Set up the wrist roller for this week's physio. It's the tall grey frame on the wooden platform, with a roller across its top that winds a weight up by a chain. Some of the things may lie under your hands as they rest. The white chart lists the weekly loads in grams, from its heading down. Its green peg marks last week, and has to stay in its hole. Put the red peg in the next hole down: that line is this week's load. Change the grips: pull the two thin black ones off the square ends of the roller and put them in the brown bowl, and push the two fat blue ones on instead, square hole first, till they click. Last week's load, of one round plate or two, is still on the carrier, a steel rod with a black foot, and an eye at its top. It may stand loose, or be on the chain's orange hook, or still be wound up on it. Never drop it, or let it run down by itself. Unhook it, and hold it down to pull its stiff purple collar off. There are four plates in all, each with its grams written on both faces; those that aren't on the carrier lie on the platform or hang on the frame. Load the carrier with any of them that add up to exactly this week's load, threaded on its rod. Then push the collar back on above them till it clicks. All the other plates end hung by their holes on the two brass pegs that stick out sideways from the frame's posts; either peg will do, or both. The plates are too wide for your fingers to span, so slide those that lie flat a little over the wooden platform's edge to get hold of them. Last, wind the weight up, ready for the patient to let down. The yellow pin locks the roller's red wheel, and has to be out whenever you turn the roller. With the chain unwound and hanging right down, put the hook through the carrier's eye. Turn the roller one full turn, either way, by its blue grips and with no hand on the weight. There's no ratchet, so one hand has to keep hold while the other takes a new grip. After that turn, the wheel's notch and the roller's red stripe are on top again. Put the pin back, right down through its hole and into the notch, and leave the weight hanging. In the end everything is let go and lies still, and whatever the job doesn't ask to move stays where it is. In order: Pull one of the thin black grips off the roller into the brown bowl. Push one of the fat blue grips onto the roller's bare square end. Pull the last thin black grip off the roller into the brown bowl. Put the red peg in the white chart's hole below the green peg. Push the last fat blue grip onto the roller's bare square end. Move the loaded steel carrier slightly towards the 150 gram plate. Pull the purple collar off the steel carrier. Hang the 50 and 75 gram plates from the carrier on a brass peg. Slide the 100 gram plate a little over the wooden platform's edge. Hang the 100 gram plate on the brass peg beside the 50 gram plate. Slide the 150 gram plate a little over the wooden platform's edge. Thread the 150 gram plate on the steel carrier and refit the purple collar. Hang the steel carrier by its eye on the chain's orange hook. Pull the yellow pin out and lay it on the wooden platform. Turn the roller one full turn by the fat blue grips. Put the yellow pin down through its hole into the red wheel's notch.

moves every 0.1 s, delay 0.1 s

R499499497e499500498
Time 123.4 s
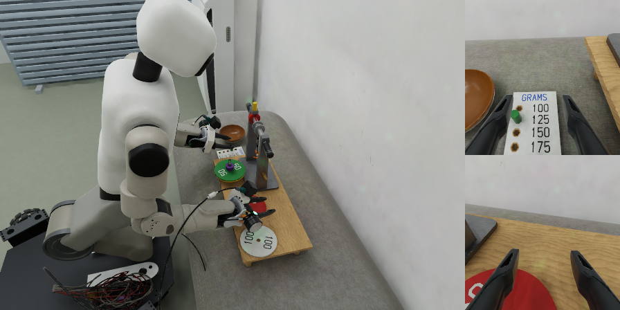C541 R526676400587524543543505410046e449652370 L500684481590536524523507403046e425649461

R497495490e495499493
R494490482500499501500e490497487
R490485477500498501500e486495481
R486479476500496500500e484493477
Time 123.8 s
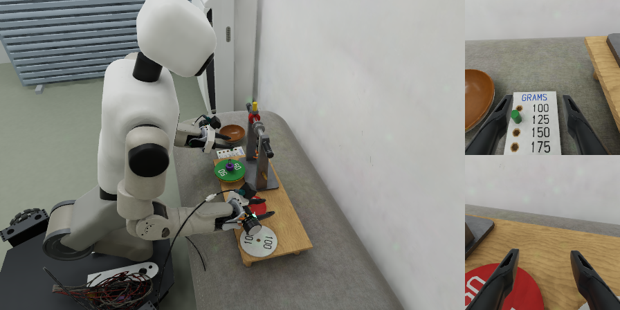C541 R524672393586525545545506411046e446651365 L500684481590536524523507403046e425649461

R482475479499494500500e482490475
R479472484498491500500e482487474
R477471491497488499500e484486475
R476472497496487499500e486485478
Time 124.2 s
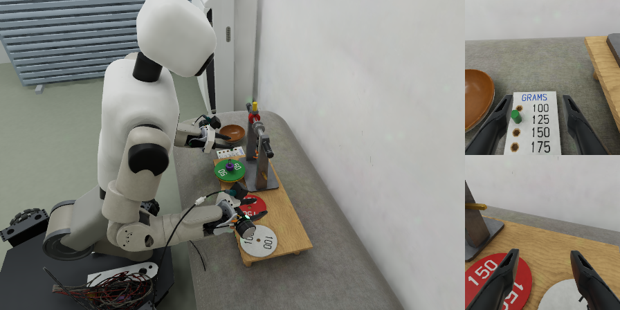C541 R515660387580525555556504417046e440647356 L500684481590536524523507403046e425649461

R477476501496488500500e489486482
R481482503497490500500e492489486
R488490502498493500500e496493492
R496496501e498497497
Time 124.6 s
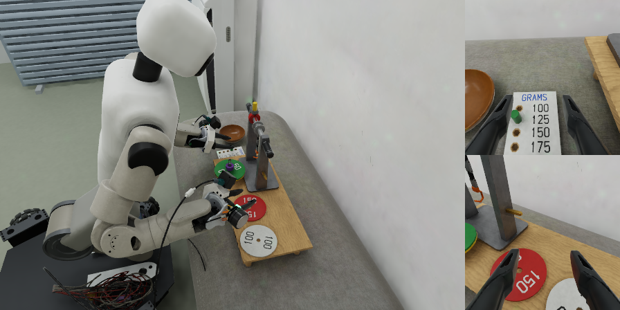C541 R507652388571528565568500426046e436642350 L500684481590536524523507403046e425649461

R499499500
hold
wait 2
L498497504500501499500e497499503
L494487512499503496500e490498510
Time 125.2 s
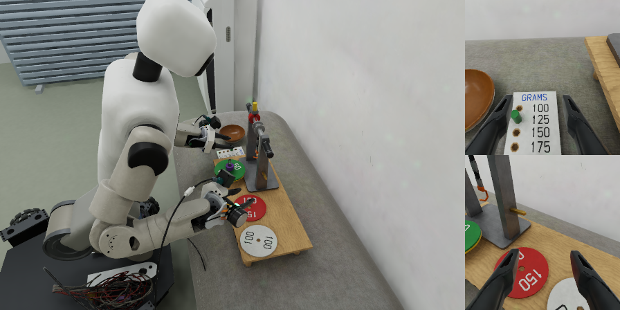C541 R507652388570528565568500427046e436642349 L500684481591536523522507403046e424648463

L488473521498506493500e481494518
L485459522499511490500e475490525
L484448513500517488500e472484530
L485442499500524488500e473480532
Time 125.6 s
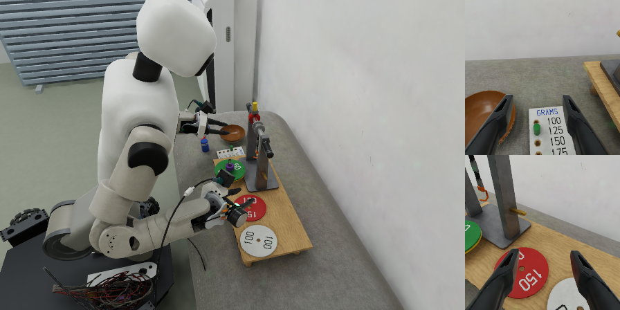C541 R507652388570528565568500427046e436642349 L495667488597522506506501400046e416644472

L485442485499528489500e476477530
L484448476499528491500e481477526
L486461474500524494500e487480520
L490478482500515497500e493488512
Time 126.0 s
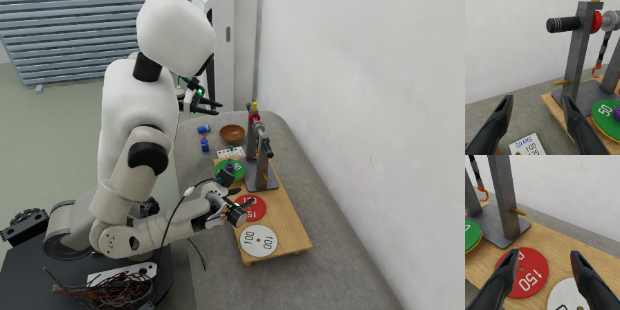C541 R507652388570528565568500427046e436642349 L489645479594507467467500406046e408637482

L496492493500506500500e497495504
L499498499
hold
hold
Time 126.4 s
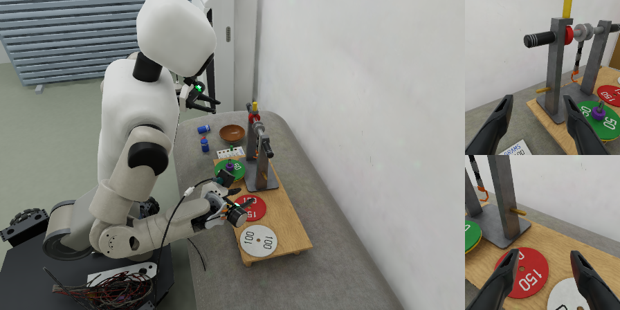C541 R507652388570528565568500427046e436642349 L487643478592507462462500407046e407635484

hold
L501500500501500499500e501500501
L505502500504500499500e504501503
L511504499509500498500e509502506
L515503499514500496500e513502510
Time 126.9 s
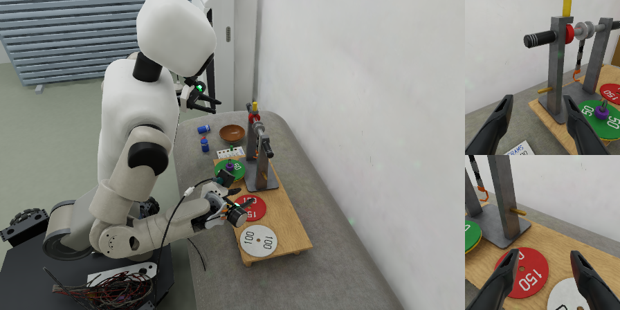C541 R507652388570528565568500427046e436642349 L490644478592508463462507408046e409635486

L518502499518501494500e516501513
L521501498521502492500e519500515
L522498498524502490500e521499515
L522495498528503487500e522497516
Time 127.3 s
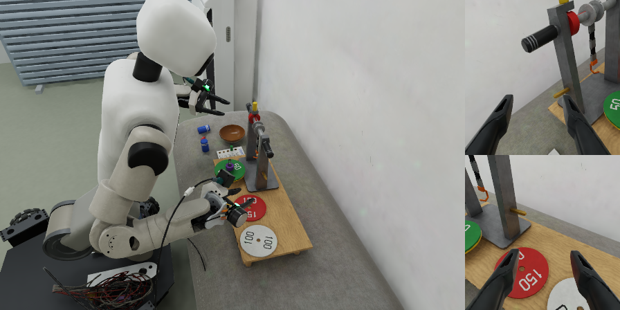C541 R507652388570528565568500427046e436642349 L499644477593508464464546419046e418634492

L521493497530504485500e522494516
L519492496531505484500e522492516
L516490495531507482500e520490515
L512490495531509482500e519488514
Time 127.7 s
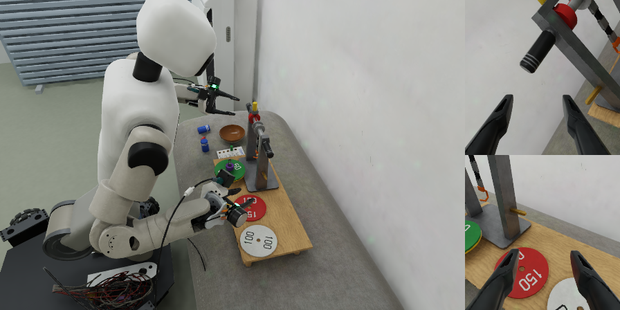C541 R507652388570528565568500427046e436642349 L506641475591502459475581447046e425632497

L509491495529509483500e516488513
L506493495527509484500e514488511
L504495496524509486500e511489509
L502497497519508489500e509490507
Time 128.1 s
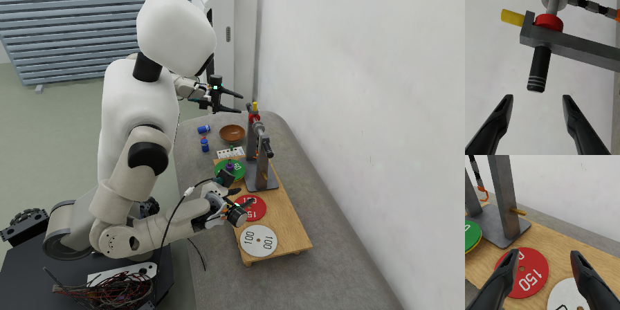C541 R507652388570528565568500427046e436642349 L508638473585499447493599486046e431627502

L501498498514506492500e506492505
L500499499509504496500e503496503
L500499500503502499500e501498501
hold
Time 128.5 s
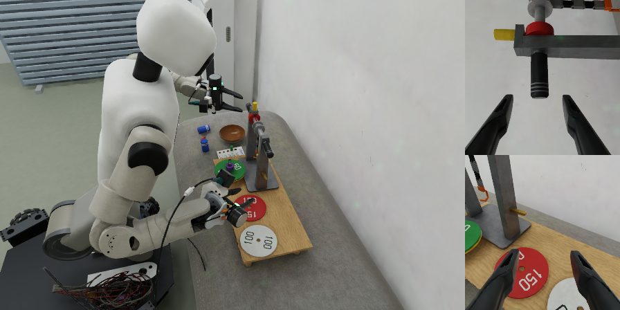C541 R507652388570528565568500427046e436642349 L508637472581500442500600500046e433625503

hold
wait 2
L508502495e507506497
L523502484500499500500e520515490
L526500479e524516488
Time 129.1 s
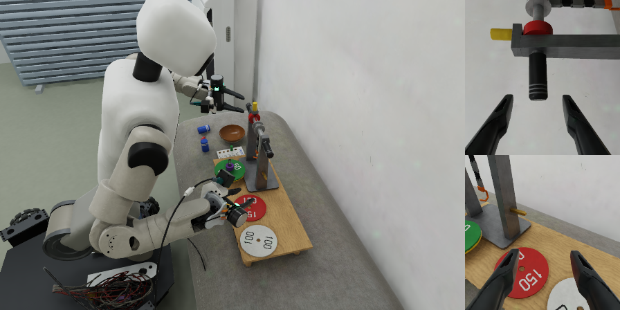C541 R507652388570528565568500427046e436642349 L513638470582501443499600501046e436626502

L513498487e513508493
L503499497
hold
hold
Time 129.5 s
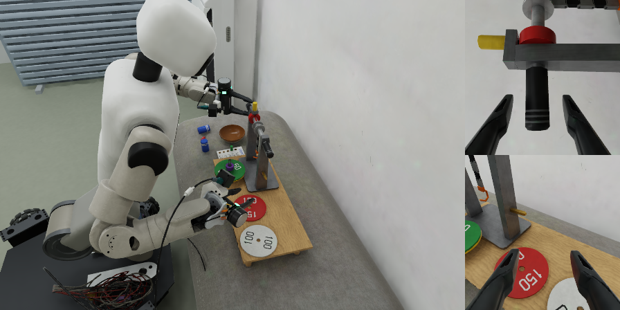C541 R507652388570528565568500427046e436642349 L516638467582500443500600500046e440629500

hold
L500499499500500500460
L500499500500500500460
L500499500500500499470
L500500500500500499483
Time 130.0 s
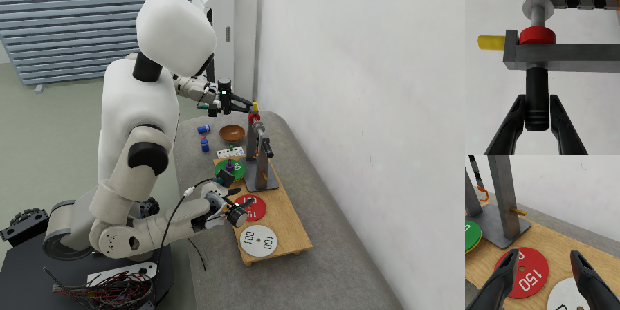C541 R507652388570528565568500427046e436642349 L516638466582500442500600500018e440629500

L500500500500500500483
L500500500500500500483
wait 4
L499500509e498496503
L495500526e495488509
